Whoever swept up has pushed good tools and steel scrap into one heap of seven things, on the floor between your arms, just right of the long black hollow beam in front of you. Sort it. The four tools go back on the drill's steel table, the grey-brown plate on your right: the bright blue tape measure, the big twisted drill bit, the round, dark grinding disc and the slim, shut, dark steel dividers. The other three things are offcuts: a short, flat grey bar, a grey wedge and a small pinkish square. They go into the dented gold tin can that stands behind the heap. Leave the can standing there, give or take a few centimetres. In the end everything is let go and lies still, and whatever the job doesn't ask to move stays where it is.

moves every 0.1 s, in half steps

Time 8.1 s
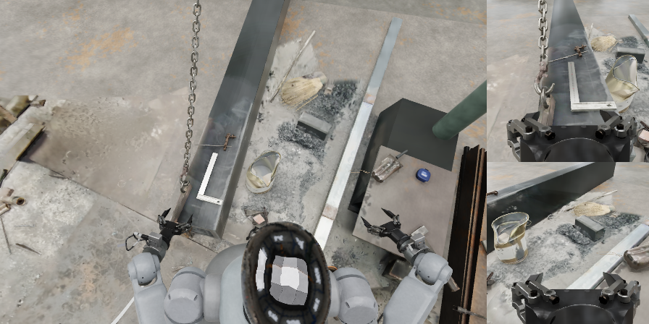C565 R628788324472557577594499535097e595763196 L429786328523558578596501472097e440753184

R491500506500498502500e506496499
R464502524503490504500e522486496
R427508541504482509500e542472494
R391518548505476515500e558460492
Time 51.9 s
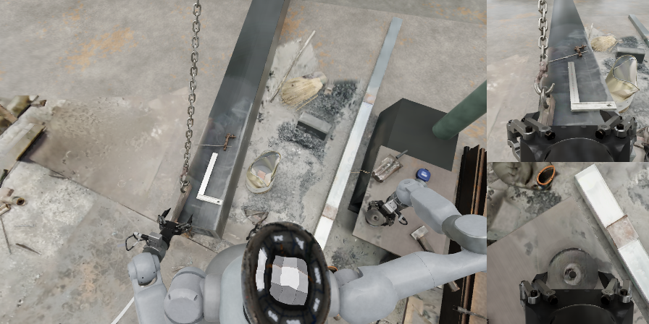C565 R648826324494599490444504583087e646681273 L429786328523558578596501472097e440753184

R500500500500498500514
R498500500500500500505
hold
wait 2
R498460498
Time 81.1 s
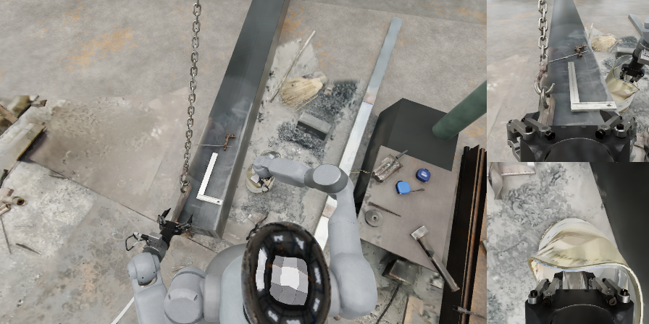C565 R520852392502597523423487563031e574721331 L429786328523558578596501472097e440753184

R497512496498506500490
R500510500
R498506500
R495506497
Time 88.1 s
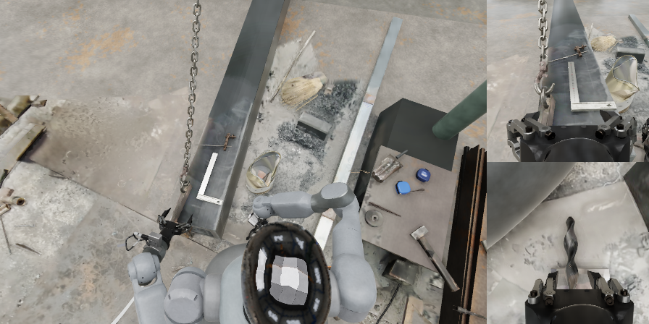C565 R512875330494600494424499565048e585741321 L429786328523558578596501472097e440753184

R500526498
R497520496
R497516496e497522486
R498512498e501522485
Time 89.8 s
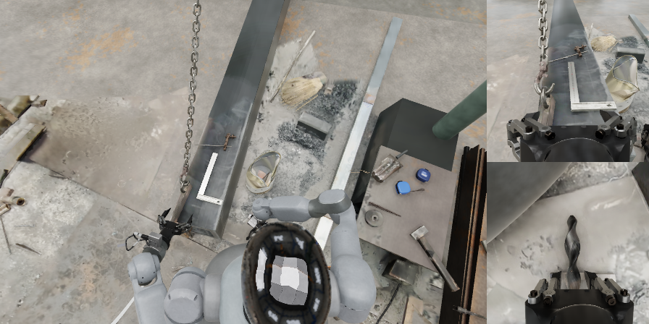C565 R512882329495600494424500565031e583748317 L429786328523558578596501472097e440753184

R498500500500500500464
R498500502500500500476
R500500500500500500476
R500500500500500500476
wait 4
R500462500
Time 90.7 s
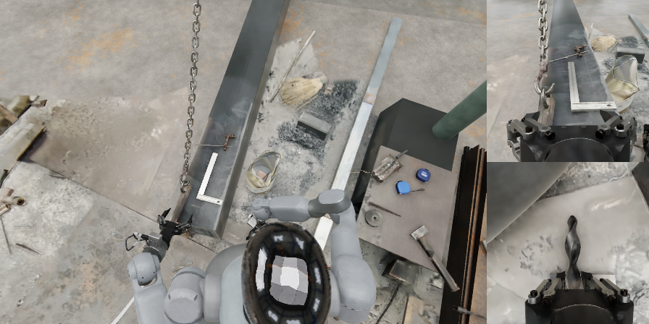C565 R512881329495600494424500565025e584747318 L429786328523558578596501472097e440753184

R500426500500504500490
R511398506500512502490
R527392503500520502490
R558404505500522500490
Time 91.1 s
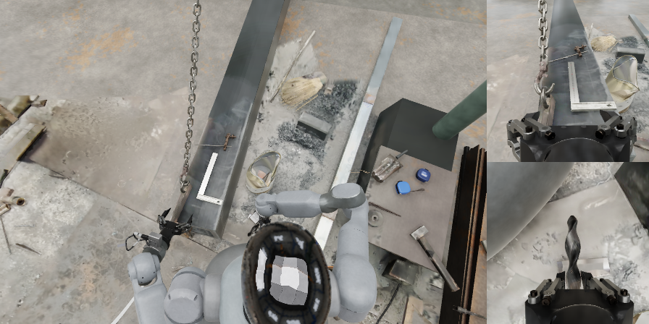C565 R516862330495600495431500572025e595737319 L429786328523558578596501472097e440753184

R575414505500522500490
R586418509500522500490
R584416510500522500490
R584416510500522500490e585430468
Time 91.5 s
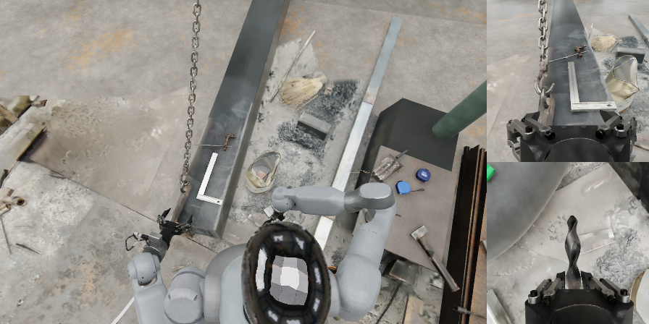C565 R533846332495600496443501582025e613726314 L429786328523558578596501472097e440753184

R584418510500522502490e582428461
R588420511502522500490
R589422507500524500490
R583426506500522500490
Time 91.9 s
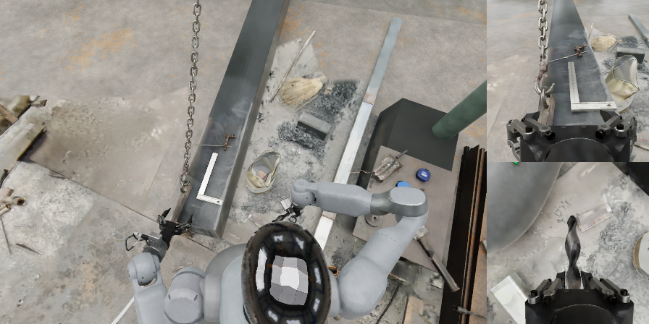C565 R551831333494600497457501590025e628713305 L429786328523558578596501472097e440753184

R580430510502522500490
R569444509500518502490
R563456508500516502490e539458451
R561464508500516500490e532462455
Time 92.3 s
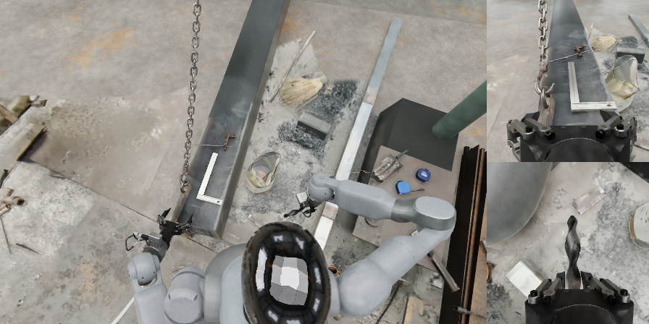C565 R565820336494600498469500595025e638705294 L429786328523558578596501472097e440753184

R565468507502514500490
R566472501500514500490
R566474503500514500490
R567478507500514500490
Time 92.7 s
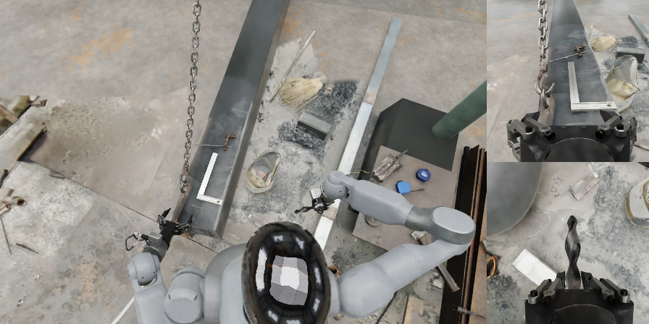C565 R577815336494600499478500598025e644701284 L429786328523558578596501472097e440753184

R571482508500516500490
R573486508500516500490
R573488508500516500490
R573492508500516500490
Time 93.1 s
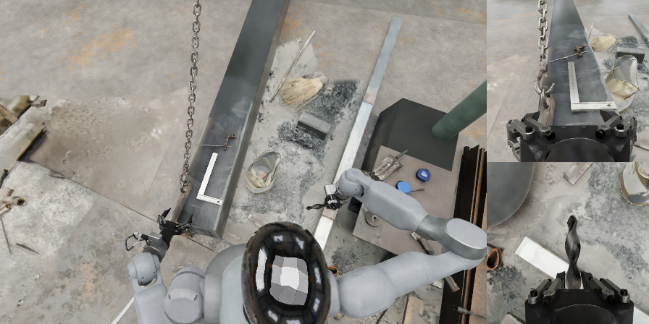C565 R592813338494600499488500599025e648699274 L429786328523558578596501472097e440753184

R573494508502516500490
R573496506500516500490
R573498506500514500490e508490468
R573498508500514500490
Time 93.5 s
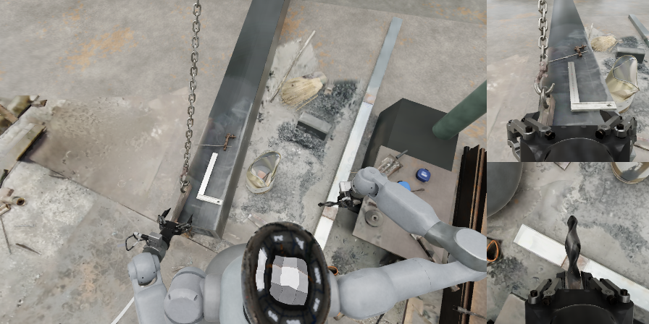C565 R606812339494600500498500600025e650698267 L429786328523558578596501472097e440753184

R573500508500514500490
R573500506500516502490
R573498508500516502490
R573496508500516500490
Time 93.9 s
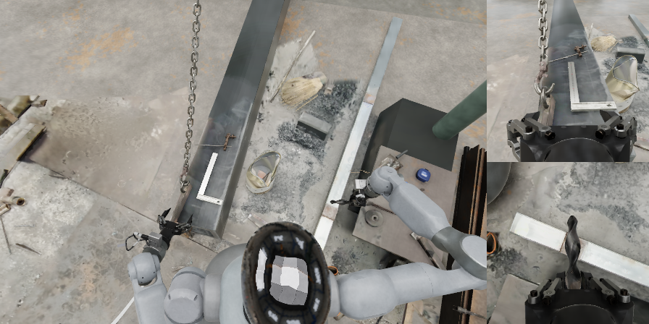C565 R620813340493600500508500600025e651698262 L429786328523558578596501472097e440753184

R571496510502514500490
R571496510502514500490
R573496510500516500490
R571494510500516502490
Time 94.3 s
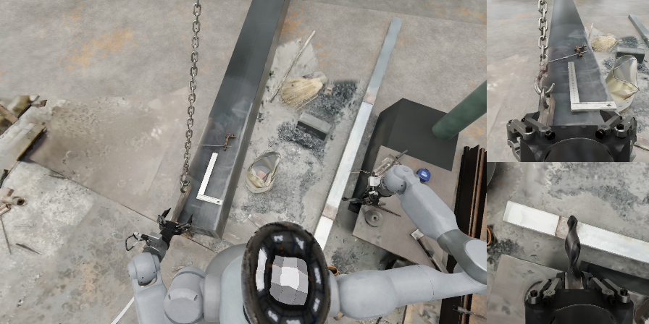C565 R634813341493600501518500598025e651698260 L429786328523558578596501472097e440753184

R571494510502514502490
R573496510502514500490
R573496508500516500490
R571496508500516500490
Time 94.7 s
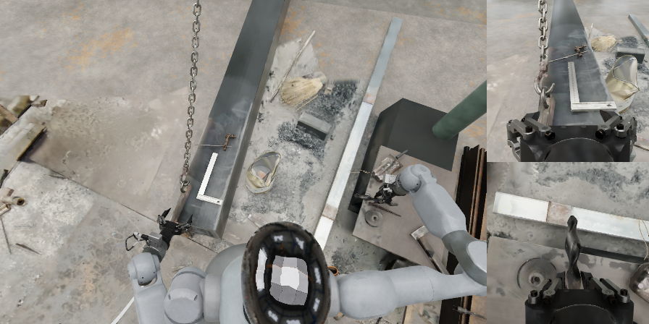C565 R649813343493600502528500596025e651698259 L429786328523558578596501472097e440753184

R571498510500514500490
R569498510500514502490
R571496510500514502490
R571498508500514500490
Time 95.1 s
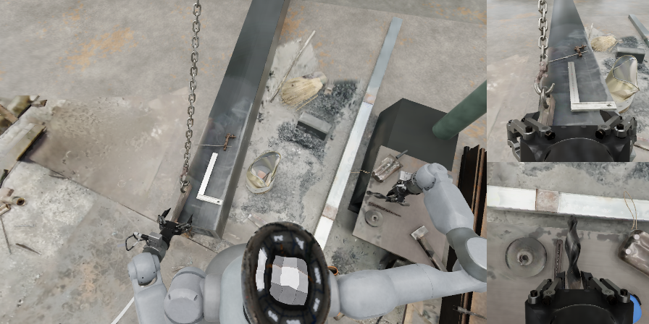C565 R663813344492600503537500593025e651699261 L429786328523558578596501472097e440753184

R569502509500514500490
R542502506500508500490
R531516504500506500490
R524528505500506500490
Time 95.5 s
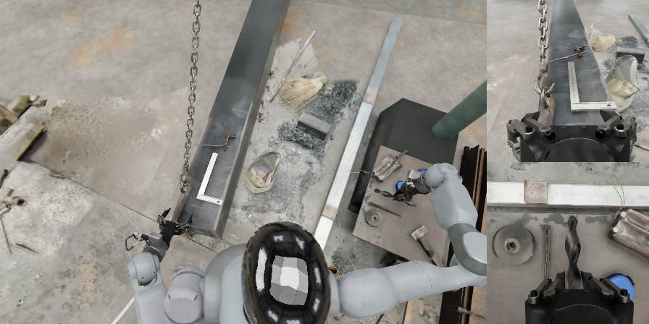C565 R671815345492600504543500590025e650699265 L429786328523558578596501472097e440753184

R529528502
R517514503
R507514503
R500518502
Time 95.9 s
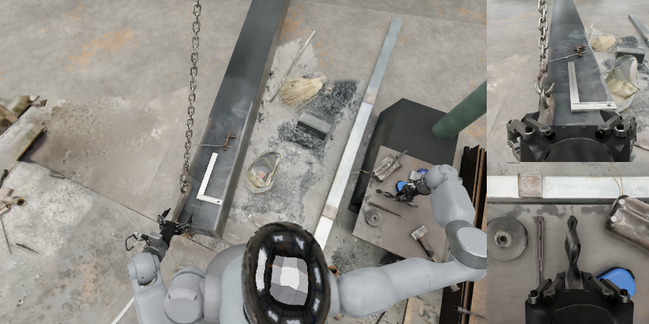C565 R675819345493600504544500590025e649701268 L429786328523558578596501472097e440753184

R500520500
R500516502
R500512502
R500510502
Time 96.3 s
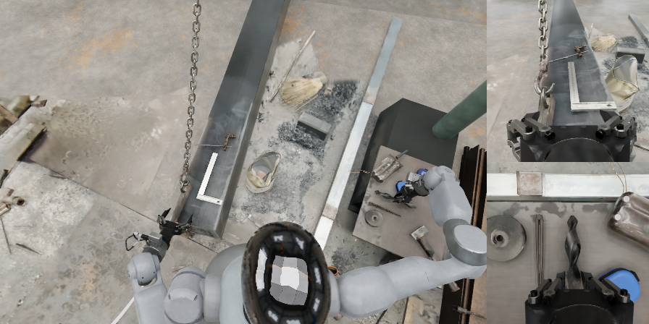C565 R675822345493600503544500590025e649702270 L429786328523558578596501472097e440753184

R500510502
R500510502
R500510502
R500504500
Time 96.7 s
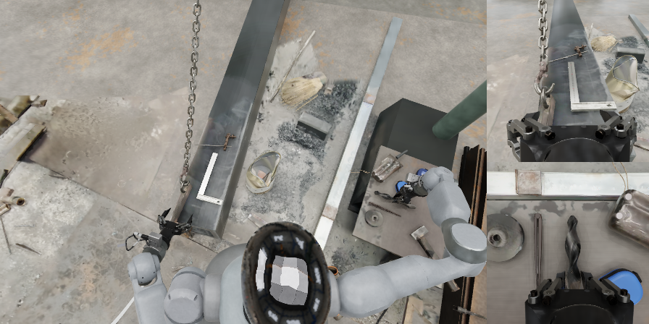C565 R675824345493600503544500590025e649702271 L429786328523558578596501472097e440753184

hold
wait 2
R498498502500502502517
R498498502500502502517
R500500500500500500515
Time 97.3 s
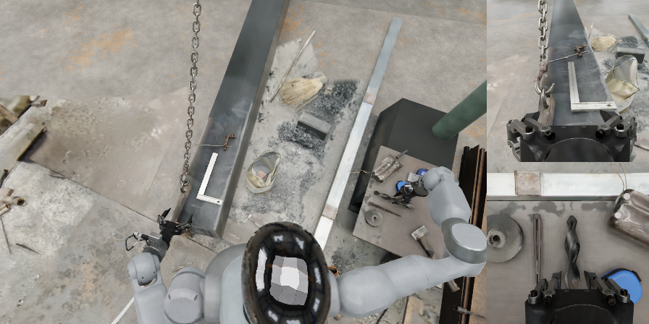C565 R675824345492600504545500590038e649702271 L429786328523558578596501472097e440753184

R498502500500500500505
hold
hold
hold
R500468500
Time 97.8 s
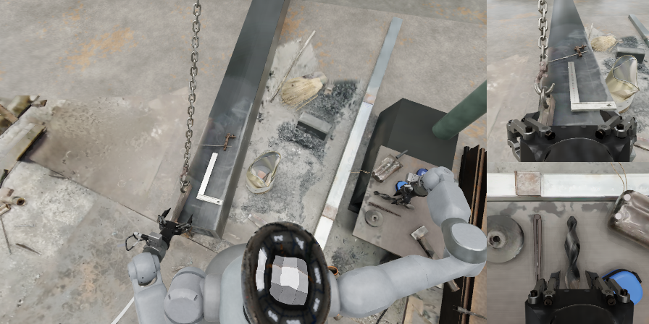C565 R675823345492600503544500590041e649702270 L429786328523558578596501472097e440753184

R500436498
R482418500502500500508
R464418495500500500508
R442420495500498502517
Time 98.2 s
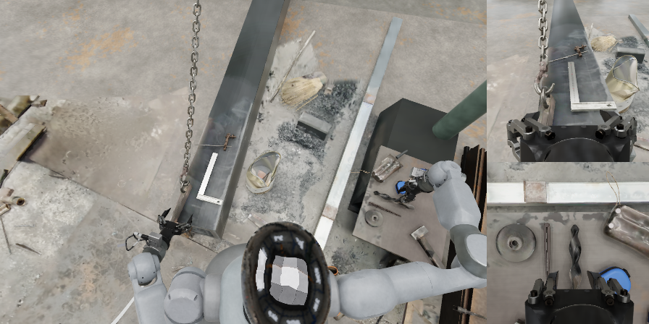C565 R671808345493600503545500589049e651698262 L429786328523558578596501472097e440753184

R436426497502500502513
R434430495502500502519
R436430495502498502513
R461458498502498502508
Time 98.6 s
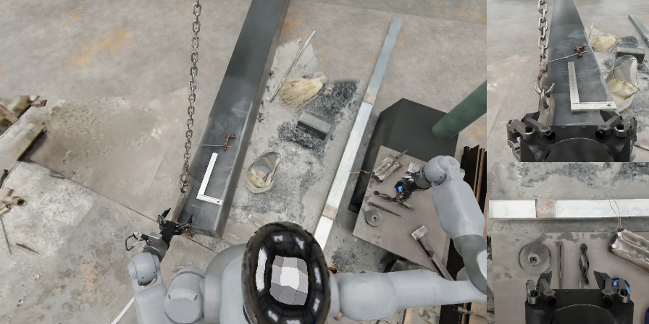C565 R659794344493600504545500590070e652697254 L429786328523558578596501472097e440753184

R486486501
R501500496
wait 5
R496502503e501500504
R485508515502498502500e500498510
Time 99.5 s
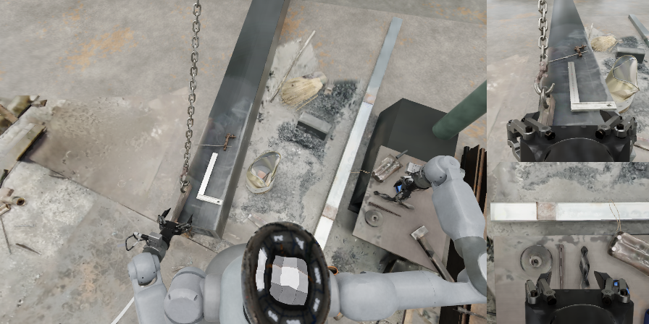C565 R658793344492600505545499589070e652698254 L429786328523558578596501472097e440753184

R467516531507494503500e498498519
R450526545509492502500e498498529
R433536554509490504500e496500540
R414546560509488506500e493502548
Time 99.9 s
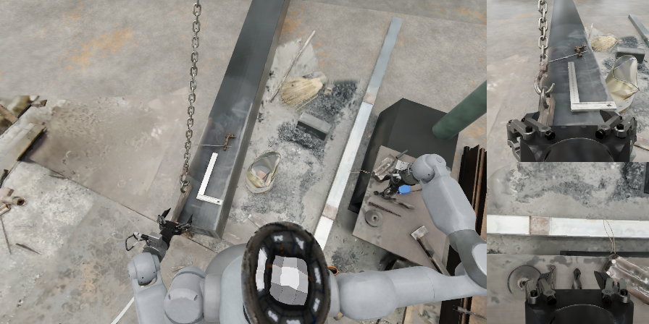C565 R647799354489599511541494591070e651697259 L429786328523558578596501472097e440753184

R397552568514488507500e492504553
R379558567514488509500e489508557
R363568558512490510500e486514562
R349572551513492512500e483520567
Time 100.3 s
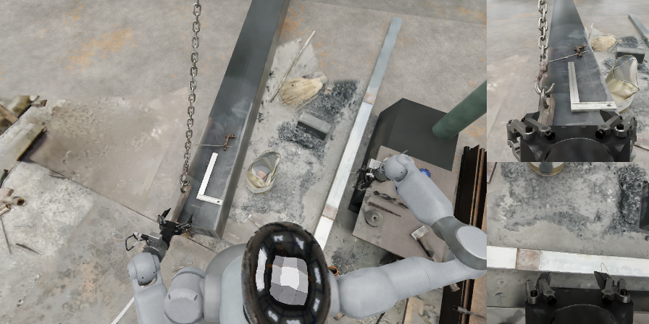C565 R623811368482596521536486592070e649700271 L429786328523558578596501472097e440753184

R337574541511494516500e479526567
R332582526509496516500e475532568
R329586510507500517500e471540567
R327586492506502517500e466546566
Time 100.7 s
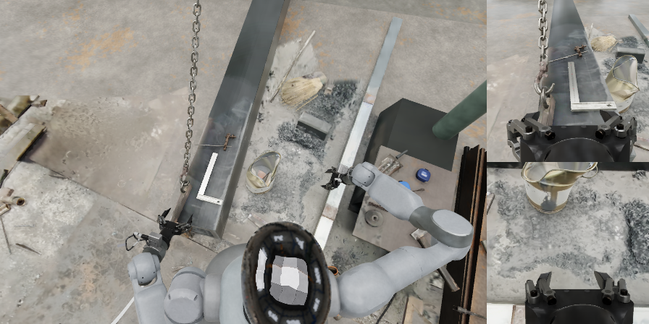C565 R590827374471591530539483591070e644707284 L429786328523558578596501472097e440753184

R330586475503504516500e463552560
R335586460499506515500e459556557
R342582444496508513500e457560551
R354578432494512511500e456564544
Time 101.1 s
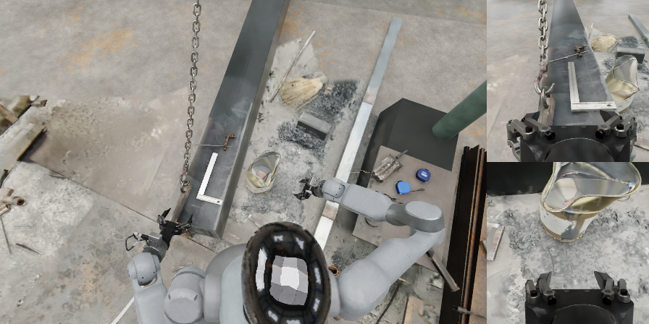C565 R559843367465588533548486587070e636718294 L429786328523558578596501472097e440753184

R363574417492512510500e454564536
R376568413491510508500e453564530
R390560408491510506500e454562524
R405554405488510502500e456558517
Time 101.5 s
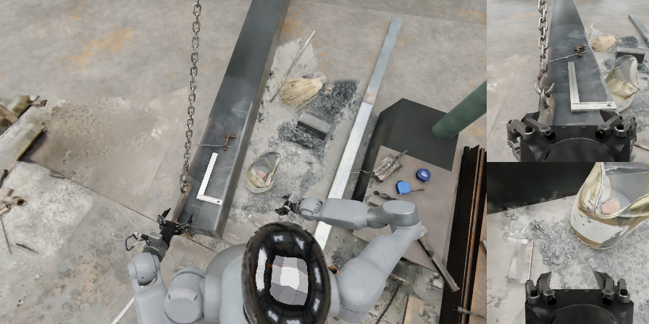C565 R537857351465588532557493582070e627730299 L429786328523558578596501472097e440753184

R416544405488508500500e458554513
R428536415490508500500e463548509
R440528426492506500500e468542504
R454522436494504499500e474534503
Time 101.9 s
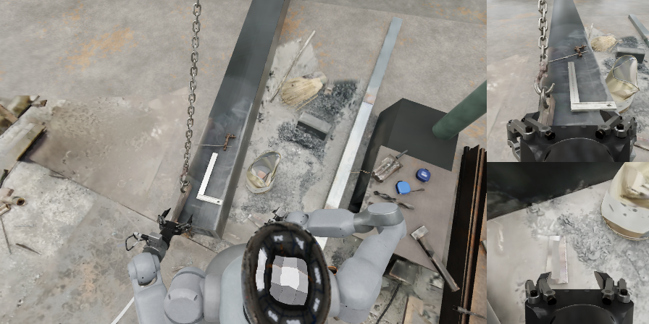C565 R525864335467590528561498579070e621739301 L429786328523558578596501472097e440753184

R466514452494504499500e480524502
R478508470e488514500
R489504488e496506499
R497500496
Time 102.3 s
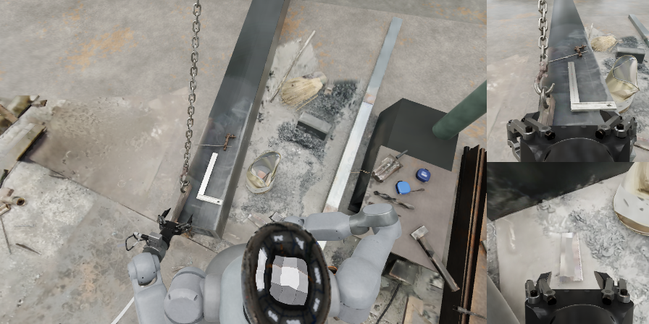C565 R521865330468591526562500578070e618742301 L429786328523558578596501472097e440753184

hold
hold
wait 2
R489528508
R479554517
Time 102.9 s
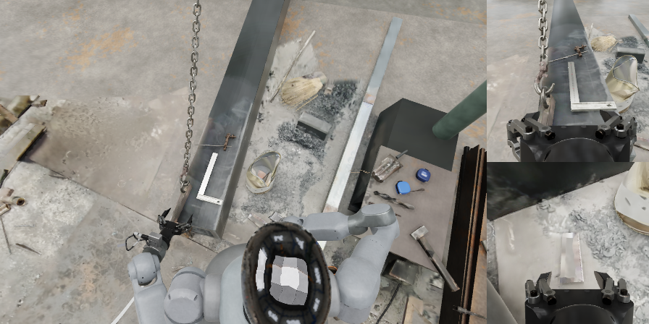C565 R520869330468591526563500578070e616744302 L429786328523558578596501472097e440753184

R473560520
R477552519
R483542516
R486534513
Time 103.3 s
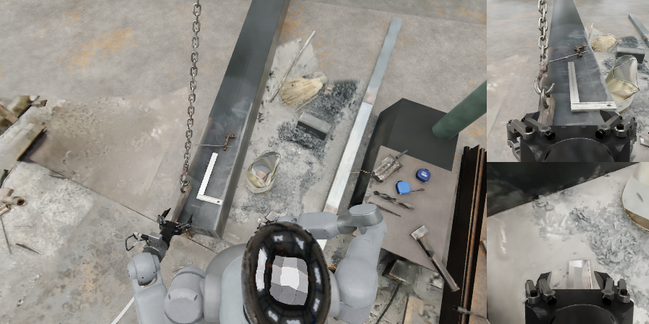C565 R516878333468591526563500578070e609749303 L429786328523558578596501472097e440753184

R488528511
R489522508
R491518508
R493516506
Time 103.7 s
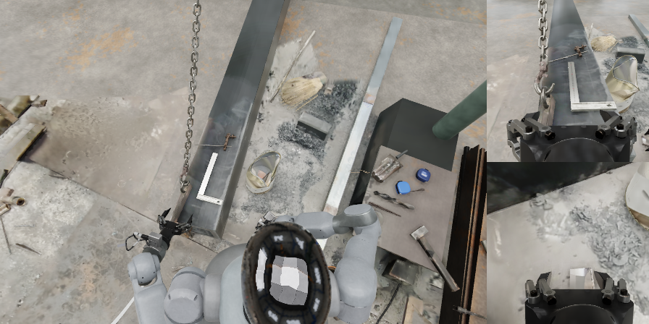C565 R515882335468591526563500578070e605752304 L429786328523558578596501472097e440753184

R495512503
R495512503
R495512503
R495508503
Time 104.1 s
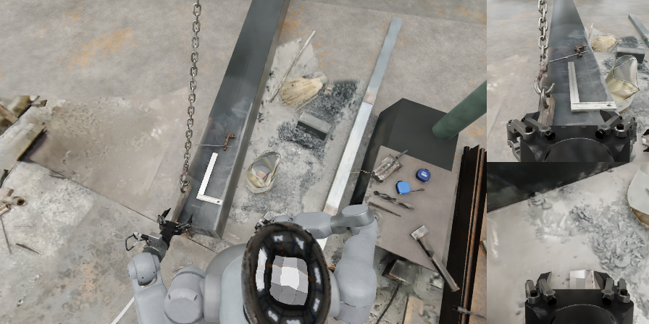C565 R514885335468591526563500578070e604753304 L429786328523558578596501472097e440753184

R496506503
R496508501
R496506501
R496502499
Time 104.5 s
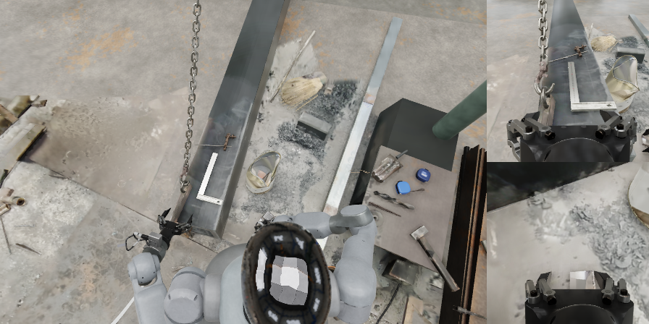C565 R514885336468591526563500578070e603753304 L429786328523558578596501472097e440753184

hold
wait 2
R519494494
R541488490
R537492492
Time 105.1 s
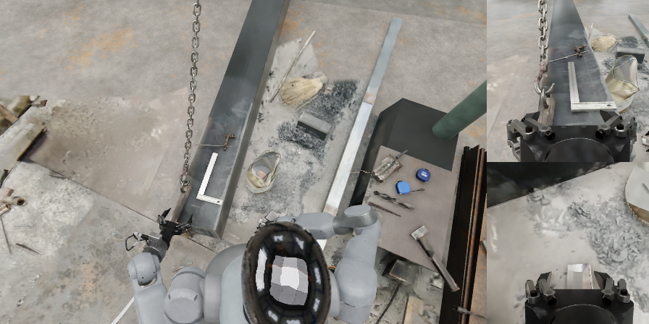C565 R518884334468591526563500578070e606752303 L429786328523558578596501472097e440753184

R531498490
R525500485
R531502483
R524502487
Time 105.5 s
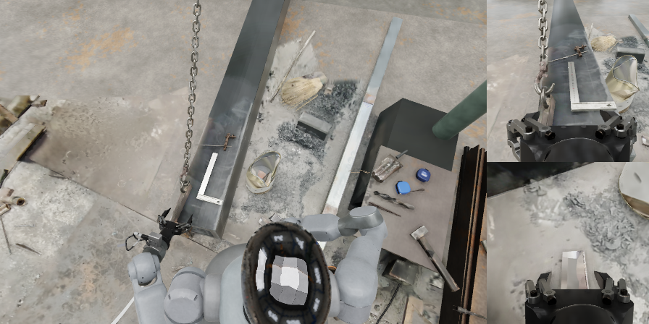C565 R523884332468591526563499578070e610750301 L429786328523558578596501472097e440753184

R518502488
R514504489
R512506487
R510506490
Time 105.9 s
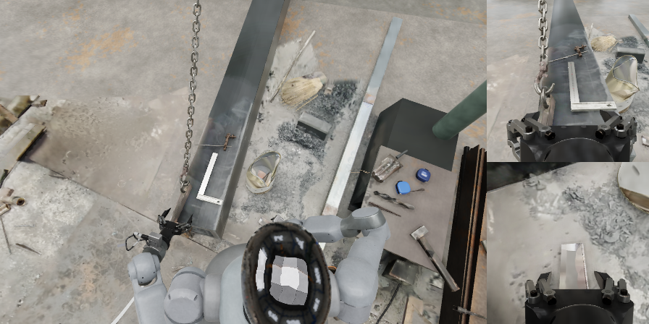C565 R525885331468591526563499578070e612750300 L429786328523558578596501472097e440753184

R510504490
R511504492
R510504490
R507504493
